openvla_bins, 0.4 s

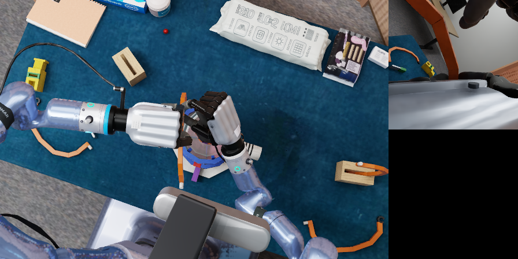R -29 -39 1021, -98 -13 16, -3 -67 -74, 12, tips -22 89 130, -27 120 130, -29 84 76, -47 87 73, -63 88 64. L -41 7 958, 29 25 92, 91 23 -35, 23, tips 32 86 132, 37 129 131, 36 85 76, 53 87 71, 71 91 66. Camera 1363, 0 -17 -99

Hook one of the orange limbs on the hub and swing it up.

129 85 138 79 138 139 0 128 128 128 128 128 128 128 128 128 128 128 128 128 128 128 126 62 124 179 121 97 60 128 128 128 128 128 128 128 128 128 128 128 128 128 128 128
